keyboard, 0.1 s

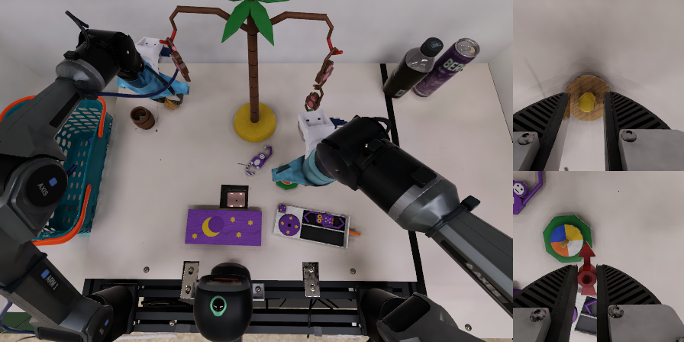R 107 491 132, -1 99 14, 99 -1 16, 16. L -242 552 363, 3 97 25, 99 0 -14, 28. Camera 583, -1 96 28, 100 1 0

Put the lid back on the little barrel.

R> a7 f1 w3 k1 q5 x5 L> x8
